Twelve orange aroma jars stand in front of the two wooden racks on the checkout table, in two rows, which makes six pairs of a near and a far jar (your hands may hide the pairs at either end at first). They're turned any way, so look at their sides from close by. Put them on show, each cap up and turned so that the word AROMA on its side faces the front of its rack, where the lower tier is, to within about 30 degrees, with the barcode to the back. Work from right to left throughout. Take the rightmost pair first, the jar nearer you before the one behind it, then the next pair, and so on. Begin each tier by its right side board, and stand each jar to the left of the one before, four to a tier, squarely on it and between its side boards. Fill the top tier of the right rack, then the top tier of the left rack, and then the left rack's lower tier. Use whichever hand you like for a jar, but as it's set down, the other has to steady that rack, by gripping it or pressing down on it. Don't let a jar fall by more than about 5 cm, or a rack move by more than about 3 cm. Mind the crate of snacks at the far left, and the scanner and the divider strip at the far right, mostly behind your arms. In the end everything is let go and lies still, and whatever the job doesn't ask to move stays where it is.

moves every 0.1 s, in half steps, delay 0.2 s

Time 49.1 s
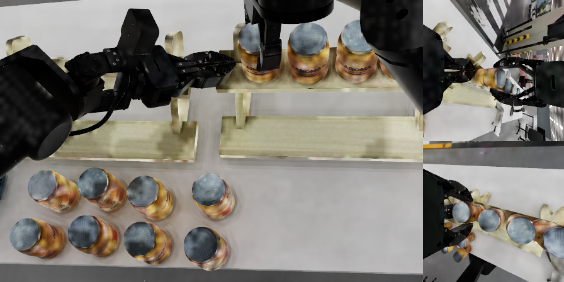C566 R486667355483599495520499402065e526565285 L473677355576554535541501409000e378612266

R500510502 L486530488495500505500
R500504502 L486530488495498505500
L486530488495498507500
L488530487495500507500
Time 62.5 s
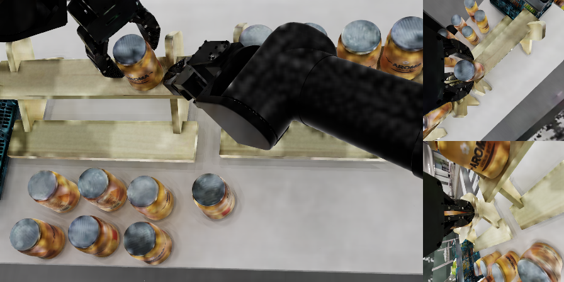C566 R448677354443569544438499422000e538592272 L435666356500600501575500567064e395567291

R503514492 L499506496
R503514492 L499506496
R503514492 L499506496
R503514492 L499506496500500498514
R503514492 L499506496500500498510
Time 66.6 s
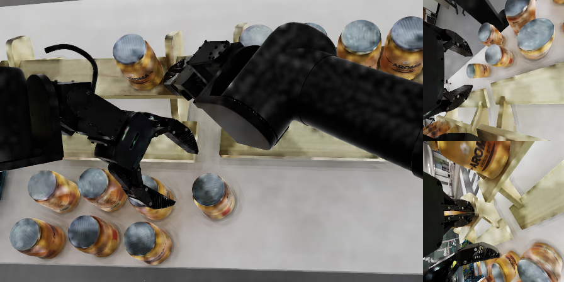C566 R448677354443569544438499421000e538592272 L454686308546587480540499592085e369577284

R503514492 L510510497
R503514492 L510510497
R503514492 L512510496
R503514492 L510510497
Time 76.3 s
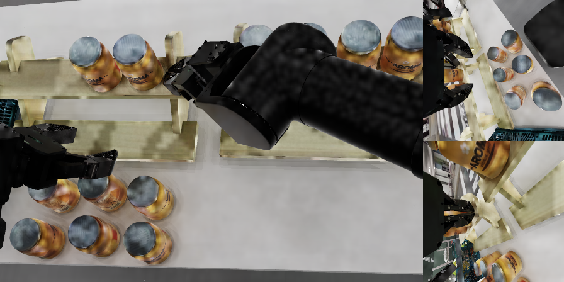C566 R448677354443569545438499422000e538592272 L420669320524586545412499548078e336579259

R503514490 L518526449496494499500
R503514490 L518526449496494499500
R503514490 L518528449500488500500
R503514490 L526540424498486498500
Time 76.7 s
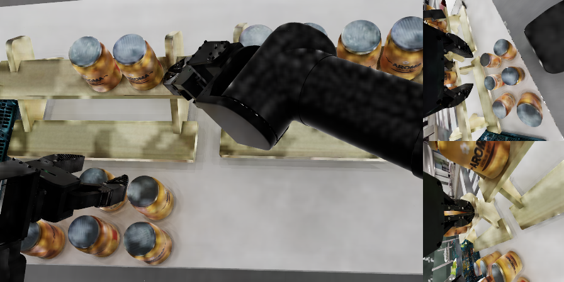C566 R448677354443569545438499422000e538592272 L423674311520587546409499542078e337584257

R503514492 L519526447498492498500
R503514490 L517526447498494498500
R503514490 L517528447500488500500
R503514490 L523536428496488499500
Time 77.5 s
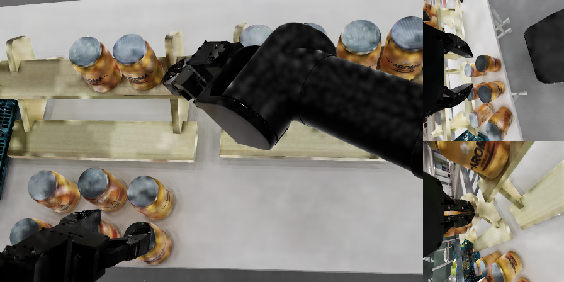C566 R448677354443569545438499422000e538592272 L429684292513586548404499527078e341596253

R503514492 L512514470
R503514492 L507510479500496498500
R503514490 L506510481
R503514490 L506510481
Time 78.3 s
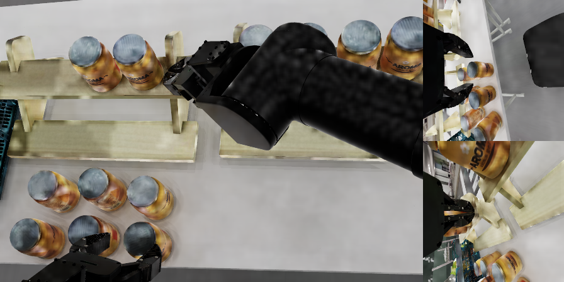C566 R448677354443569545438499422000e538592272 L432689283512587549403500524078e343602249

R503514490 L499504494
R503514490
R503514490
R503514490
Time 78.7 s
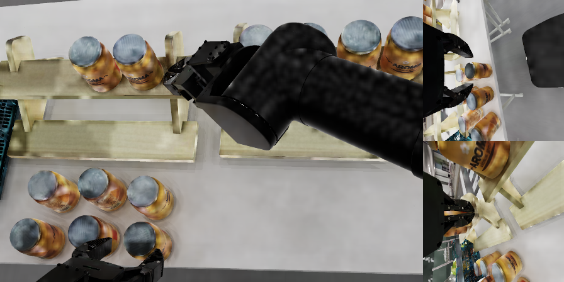C566 R448677354443569545438499422000e538592272 L432690282511587548403500523078e344603249

R503514490
R503514490
R503514490
R503516490 L501514510
R503518490 L503528520
R503520490 L503540526
R503522490 L504544528
R505522489 L503534522
R505522489 L502522516
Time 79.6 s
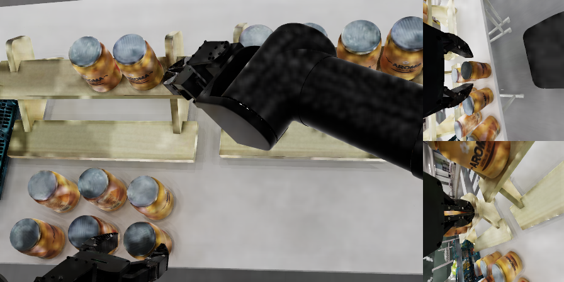C566 R448677354442568545438499422000e537592272 L433697286512587548403500524078e346605250

R504520487 L503510508500498500474
R506520487 L501504504500498500474
R506522487 L500500500500500500479
R506522487 L500500502500500500488
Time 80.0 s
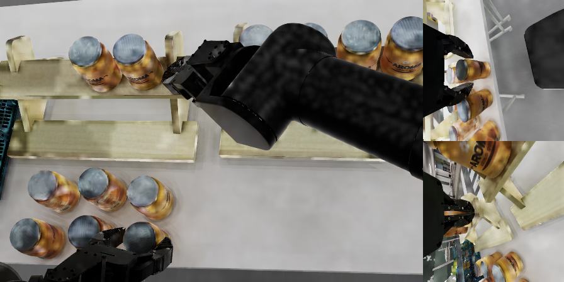C566 R448677355442568545438499421000e537592272 L433700288511587549403500523069e348606250

R506520487 L500500502500500500488
R506520487 L500498502500500500488
R506522485 L500470502
R506522485 L500442500
R506520487 L505422505502504498490
R506520487 L507416509504508497490
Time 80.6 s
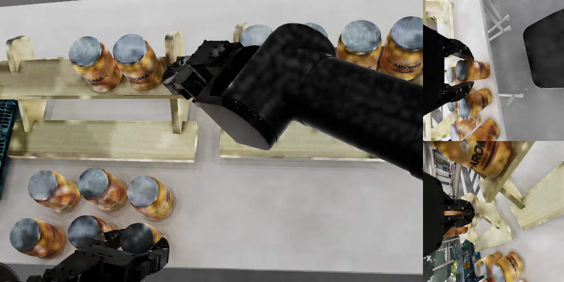C566 R448677355442568545438499421000e537592272 L432697287510587548403499523065e347605251

R506522487 L503424510504508497490
R506522485 L500424514502510498490
R506520487 L494424519502512500490
R506520487 L494416529504512497490e472460500
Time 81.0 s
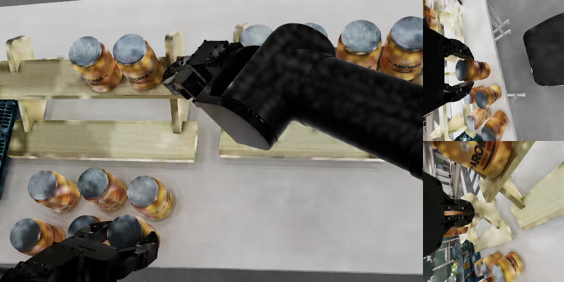C566 R448677355442568545438499421000e537592272 L432683287513587547404500527065e342599252

R506522487 L499444520504506497490e483476496
R506522485 L489450528504506497490
R506520487 L480448531500512500490
R506520487 L470434548504512499490
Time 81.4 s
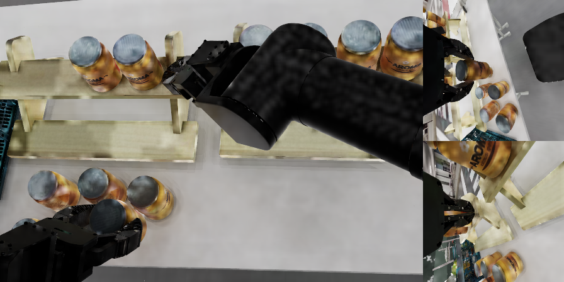C566 R448677355442568545438499421000e537592272 L430672290516587546406500533065e337592252

R506522487 L485452538506506499490
R506522485 L479466539504506499490
R506520487 L471468544502512500490
R506520487 L454460566504512501490
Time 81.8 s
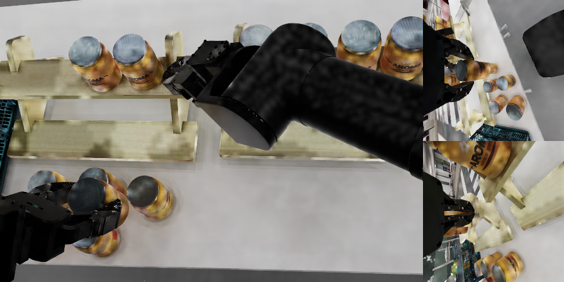C566 R448677355442568545438499421000e537592272 L426663296520587545408500540065e333583252

R506522485 L472472548504506499490
R506522485 L472474548504506499490
R506520487 L468474549500510500490
R506520487 L454466568504510501490
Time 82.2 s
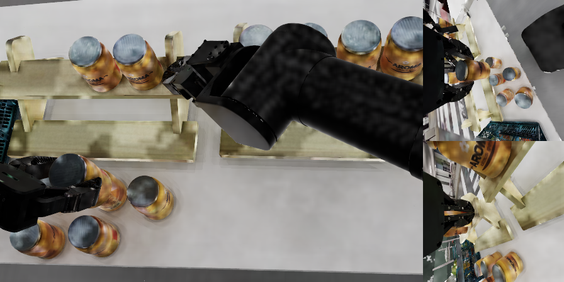C566 R448677355442568545438499421000e537592272 L420659304523587543412501547065e330577250

R506522485 L472474550504506499490
R506522485 L472476548504506501490
R506520487 L473472554502512500490
R506520487 L463464573504512499490
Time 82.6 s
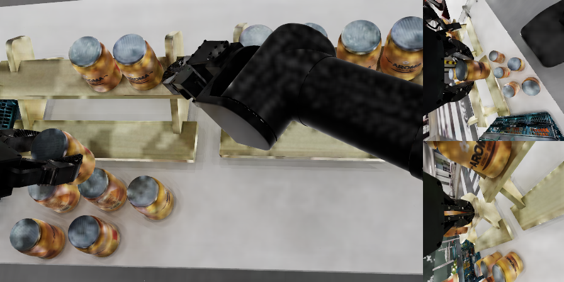C566 R448677355442568545438499421000e537592272 L413655313527587541416501554065e329572250

R506522487 L474472552504506499490
R506522485 L480474549502506502490
R506520487 L483474555500510500490e513500521
R506520487 L474464578504510499490e513498524
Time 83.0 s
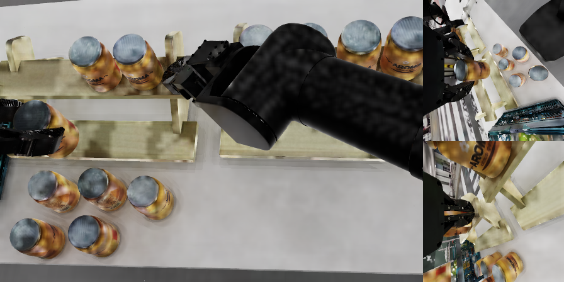C566 R448677355442568545438499421000e537592272 L408651323529587539419501559065e329570252

R506522485 L484474550504506499490
R506522485 L488478548502506500490
R506520487 L492474560500512500490
R506520487 L484466577502510500490
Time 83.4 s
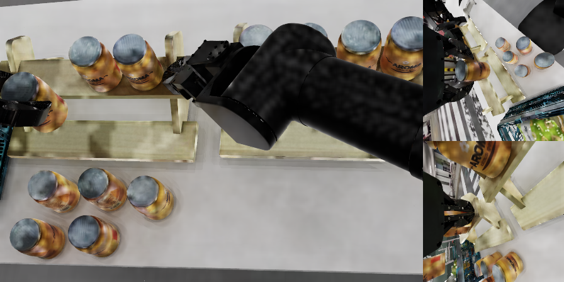C566 R448677355442568545438499421000e537592272 L404647333532587537423500564065e331569256

R506522487 L490474550502506500490
R506522485 L490488550502506500490
R506520487 L492498562502510500490
R506520487 L488498578502510500490
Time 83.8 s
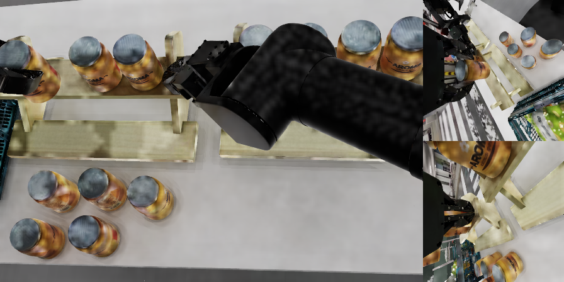C566 R448677355442568545438499421000e537592272 L402642344535587535428500570065e335567261

R506522485 L492522562502510500490
R506522485 L494548545502510500490
R506520487 L494566531498510500490
R506520487 L494566517498508500490
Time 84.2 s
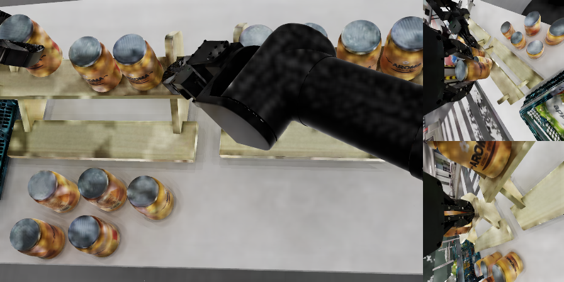C566 R448677355442568545438499421000e537592272 L400645356538586534434499575065e341568268

R506522485 L497556508500506500490
R506522485 L498546502500506500490
R506520487 L502538502
R506520487 L502522502
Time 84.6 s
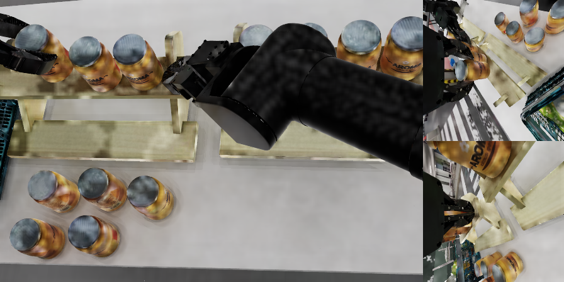C566 R448677355442568545438499421000e537592272 L399657360539587531438500579065e344572270

R506522485 L502518500
R506522485 L502514502
R506520487 L502516502
R506520487 L502514502
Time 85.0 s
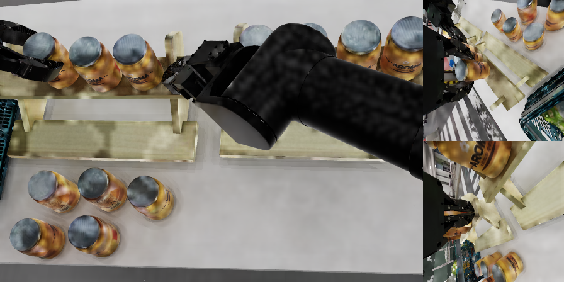C566 R448677355442568545438499421000e537592272 L399663360540587530439500579065e345574271

R506522487 L502514502
R506522485 L502514502
R506520487 L502512502
R506520487 L502506502
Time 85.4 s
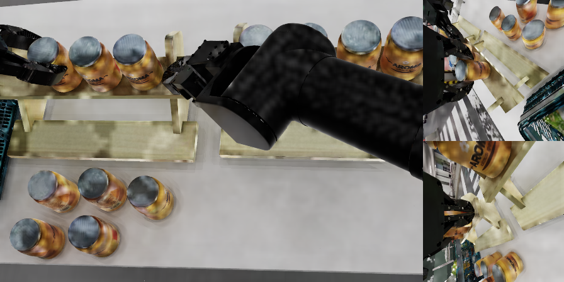C566 R448677355442568545438499421000e537592272 L399666360540587530439500579065e346576271

R506522485
R506522485
R506520487
R506520487
R506522485
R506522485
R506520487
R506520487 L502502500500502500514
R506522485 L502502500500502500509
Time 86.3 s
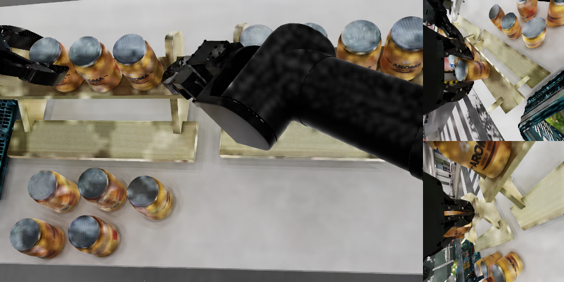C566 R448677355442568545438499421000e537592272 L399666360540586531439500579065e346576271

R506522485 L500502498500500500506
R506520487
R506520487
R506522485
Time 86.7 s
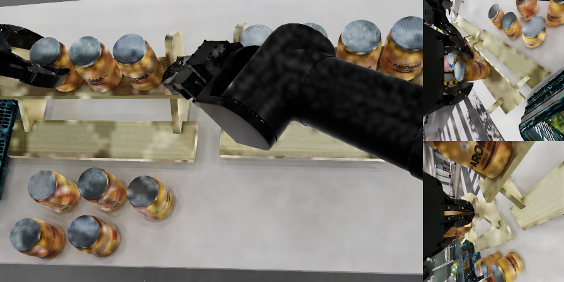C566 R448677355442568545438499421000e537592272 L399667360540586531440500580073e347576271

R506522485
R506520487 L489476493500502500512
R506520487 L480454484500502500512
R506522485 L475440477500486502510
R506522485 L484438468498474502500
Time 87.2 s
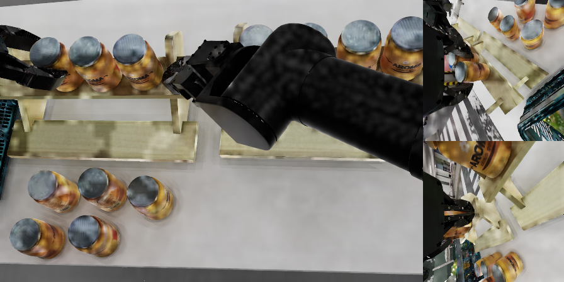C566 R448677355442568545438499421000e537592272 L397663358540587530440500580080e344575269

R506520487 L508462455498470502500
R506520487 L526486448500466502500
R506522485 L539516441496466503500
R506522485 L537528447496466503500
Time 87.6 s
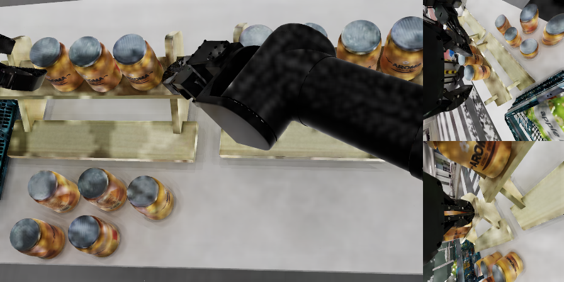C566 R448677355442568545438499421000e537592272 L396656352532587537425500566085e338572264

R506520487 L538532453496466503500
R506520487 L540536454496466501500
R506522485 L541536456496466501500
R506522485 L538536455494466501500
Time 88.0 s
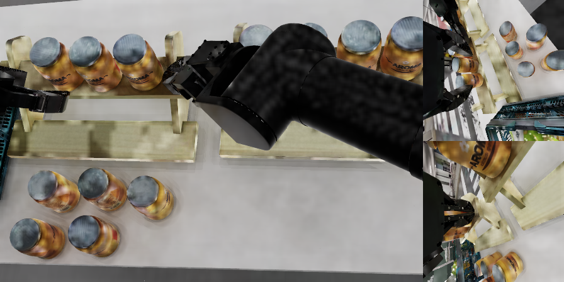C566 R448677355442568545438499421000e537592272 L404661341518589542409499541085e338579261

R506520487 L538534455494466499500
R506520487 L539532457496464499500
R506522485 L538534455496464499500
R506522487 L542534454494466499500
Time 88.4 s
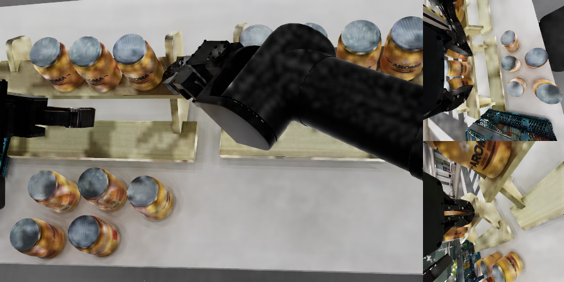C566 R448677355442568545438499421000e537592272 L409667334507590543402499519085e340586260

R506520487 L540534454494466499500
R506520487 L540534454494466499500e537562487
R506522487 L540536450494464499500e540566485
R506522485 L542536452496462497500
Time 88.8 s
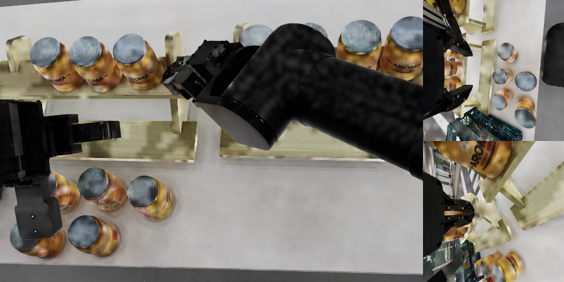C566 R448677355442568545438499421000e537592272 L416673326496591541400499493085e346595259

R506520487 L542536450496464497500
R506520487 L542538448494466497500
R506522485 L542540448494466497500
R506522485 L536536455494470499500
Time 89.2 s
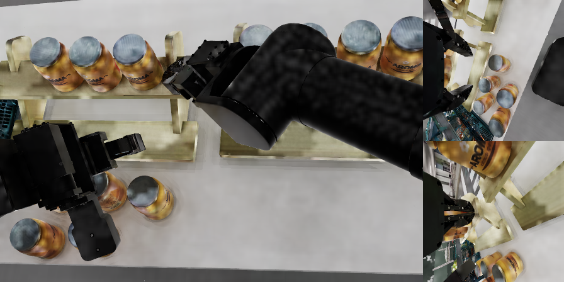C566 R448677355442568545438499421000e537592272 L424680317486593535407500463085e355608256

R506520487 L527530462496478499500
R506520487 L520524471498484500500
R506522485 L515522474498488500500
R506522485 L517518478498492500500
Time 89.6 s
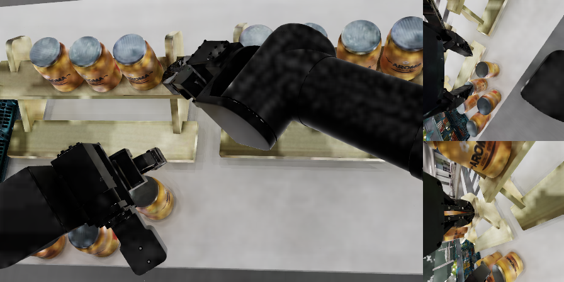C566 R448677355442568545438499421000e537592272 L430685311482593531414500449085e363615254

R506520487 L512514482498492500500e515504504
R506520487 L510512487498494500500e511500507
R506522485 L507508491498496500500
R506522485 L507508491500494500500
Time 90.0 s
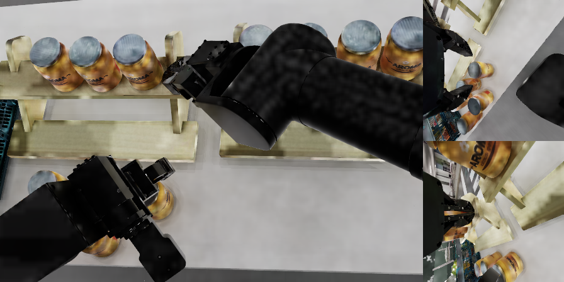C566 R448677355442568545438499421000e537592272 L433688306480594528418500443085e367618253

R506520487 L507508491
R506520487 L508510487498496500500
R506522485 L503506492
R506522485 L501504496
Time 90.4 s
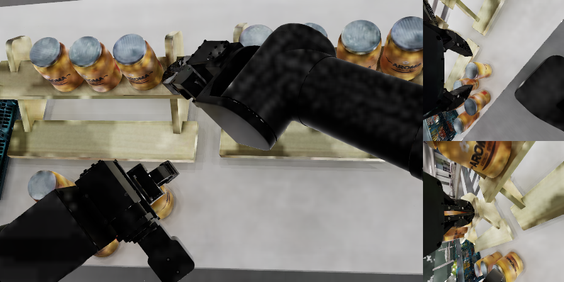C566 R448677355442568545438499421000e537592272 L434689305480594528419500441085e369618253

R506520487
R506520487
R506522485
R506522485
R506520487
R506520487
R506522485
R506522485 L497514504
R506520487 L493528509
R506520487 L489540509
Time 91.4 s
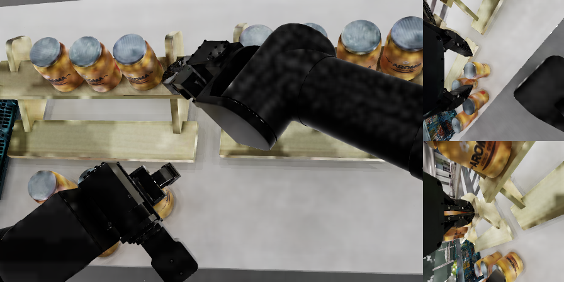C566 R448677355442568545438499421000e537592272 L434690305480594527420500440085e369619252

R506522485 L489546511
R506522485 L491536507
R506520487 L493524505
R506520487 L498512502500500500467
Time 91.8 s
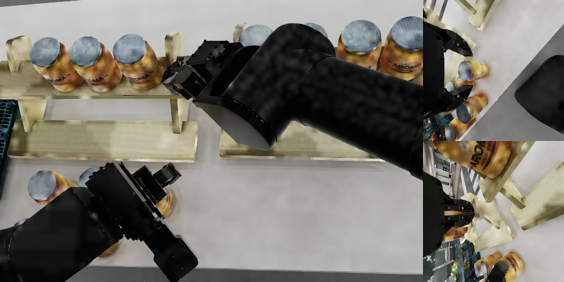C566 R448677355442568545438499421000e537592272 L432698307480594528420500440085e370620252

R506522485 L500504500500500500467
R506522485 L502500500500500500473
R506520487 L500500500500500500488
R506520487 L500500500500500500488
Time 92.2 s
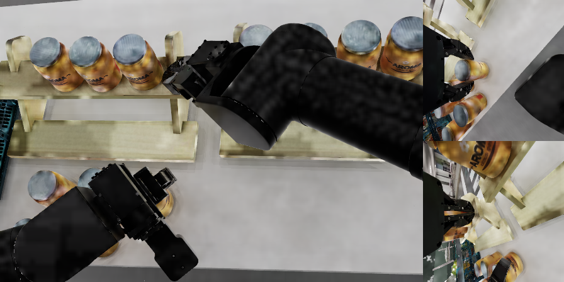C566 R448677355442568545438499421000e537592272 L432700307479594527420500440064e370620252

R506522485 L500500500500500500488
R506522485 L500474500
R506520487 L500446500
R506520487 L503422506502516498490
R506522485 L502410512502530498490
R506522487 L484410514502536500490e433442531
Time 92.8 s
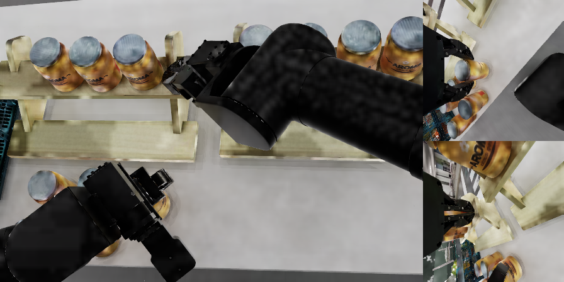C566 R448677355442568545438499421000e537592272 L432692306480594527418499443064e366617253

R506520487 L476412515504538497490e427434526
R506520487 L460424517504540499490
R506522487 L451436514504540499490
R506522485 L440450518504538499490
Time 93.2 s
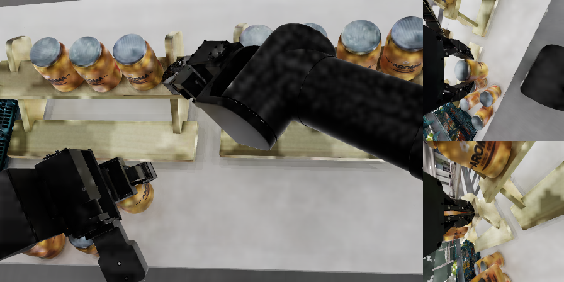C566 R448677355442568545438499421000e537592272 L427678306488595530405499468064e353606256

R506520487 L434460517504538499490
R506520487 L432472517502538500490
R506522485 L432478517502538500490
R506522485 L430480517504538499490
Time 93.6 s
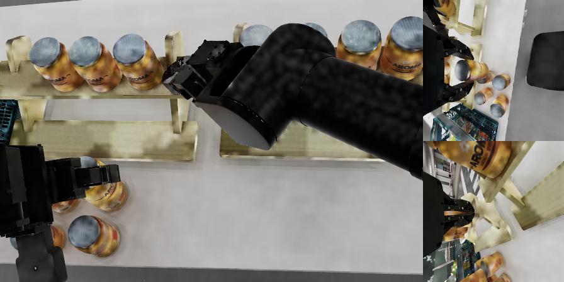C566 R448677355442568545438499421000e537592272 L415671308498594533400500496064e339592253

R506520487 L428480518504538501490
R506520487 L428480521502536502490
R506522485 L431480525502536502490
R506522485 L432480533502536502490
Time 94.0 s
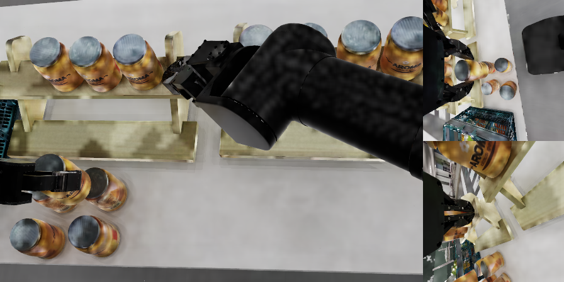C566 R448677355442568545438499421000e537592272 L402669309509594532403501525064e331581248

R506520487 L436480535502536502490
R506520487 L439478544504536501490
R506522485 L444478550502536500490
R506522485 L453476557502536500490
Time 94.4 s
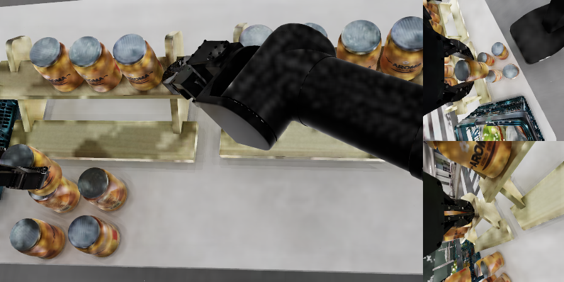C566 R448677355442568545438499421000e537592272 L391667313516594529412500548064e328575247

R506520487 L460476562502536500490
R506520487 L474480566502538500490
R506522485 L481482567502538500490
R506522485 L491484572502538500490
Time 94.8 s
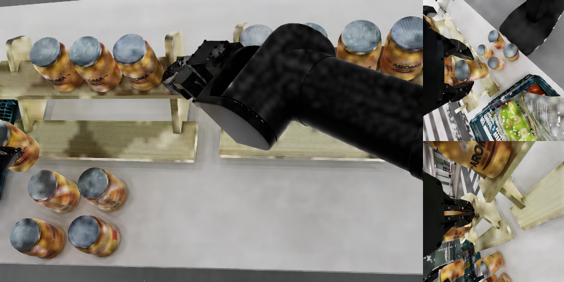C566 R448677355442568545438499421000e537592272 L382664323524594524429500571065e328572249

R506520487 L494484575502536500490
R506520487 L500486577500536500490
R506522485 L498486577502536500490
R506522485 L499488551502522500490
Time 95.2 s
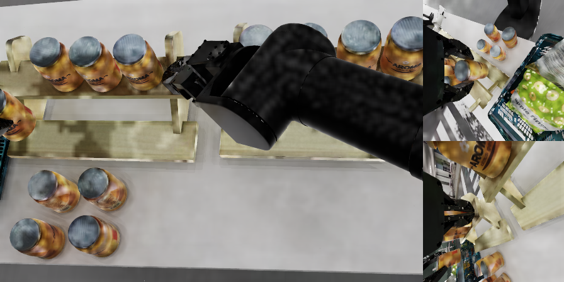C566 R448677355442568545438499421000e537592272 L381661338531594515455501589065e334572258

R506520487 L495492551502518502490
R506520487 L500492563500528500490e546514546
R506522485 L502490558502522500490e544514543
R506522485 L497500551502514500490
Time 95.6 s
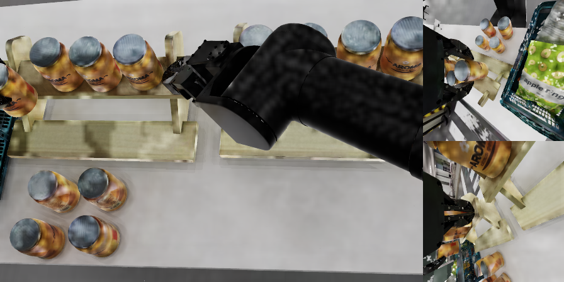C566 R448677355442568545438499421000e537592272 L381661347532594509471501596065e339572265

R506520487 L496508543500516500490
R506520487 L499508540500516500490
R506522485 L496506531500510500490
R506522485 L494512519
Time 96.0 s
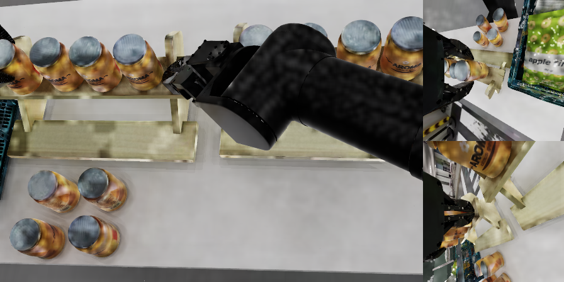C566 R448677355442568545438499421000e537592272 L381661358534594504487500599065e350575274

R506520487 L497516508
R506520487 L498516502
R506522485 L500514502
R506522485 L500512502
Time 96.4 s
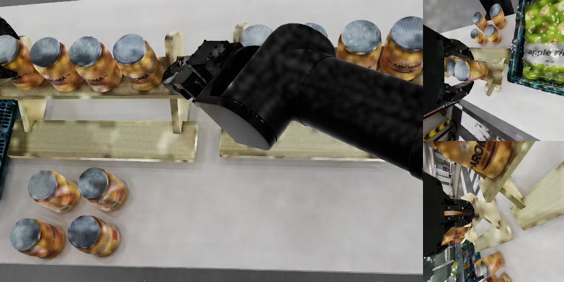C566 R448677355442568545438499421000e537592272 L381664360534594504488501599065e355577277

R506520487 L500512502
R506520487 L501512504
R506522485 L501506504
R506522485
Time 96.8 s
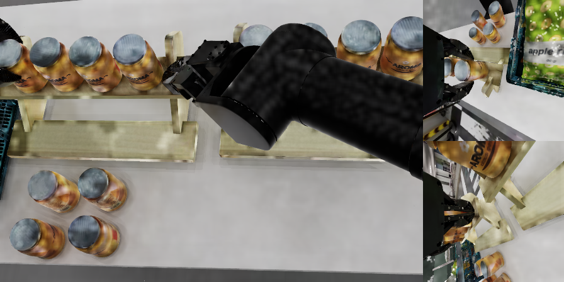C566 R448677355442568545438499421000e537592272 L381666360534594504488500599065e356578277

R506520487
R506520487
R506522485
R506522487
R506520487
R506520487
R506522487 L500502498500500500514
R506522485 L500502498500500500509
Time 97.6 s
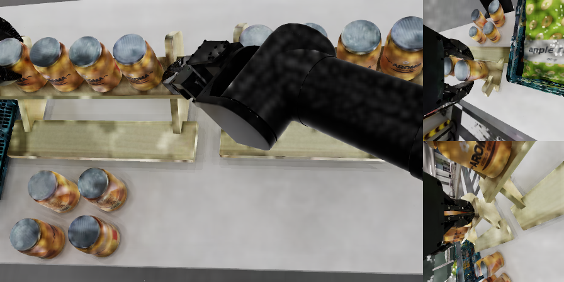C566 R448677355442568545438499421000e537592272 L381666360534594504488500599065e356579277

R506520487 L500502500500500500507
R506520487
R506522485
R506522485
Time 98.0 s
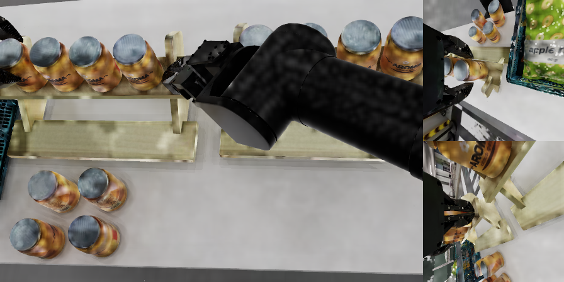C566 R448677355442568545438499421000e537592272 L381667360534594504488500599073e356579277

R506520487
R506520487 L492474499500500500512
R506522485 L482448498500500500512
R506522485 L473422493502490500509
R506520487 L474412487502482500500
